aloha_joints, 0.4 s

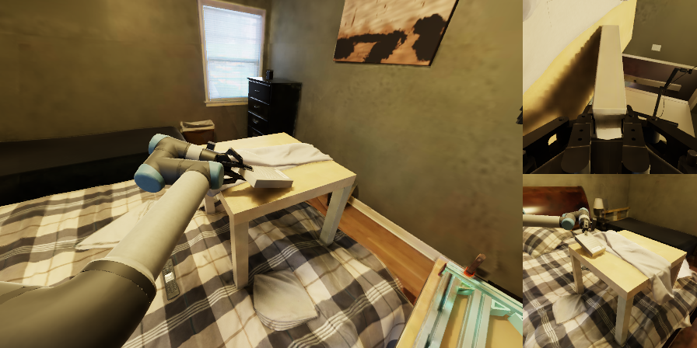R joints -224 -58 61 -104 -163 -22, 452 -583 457, -63 -72 -29, -5 -33 94, 24. Camera -2 -247 793, 64 -57 -51, -64 -77 5
[-3.913, -1.009, 1.062, -1.821, -2.847, -0.387, 0.28]

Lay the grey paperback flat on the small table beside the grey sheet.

[-3.915, -1.008, 1.063, -1.816, -2.839, -0.389, 0.55]
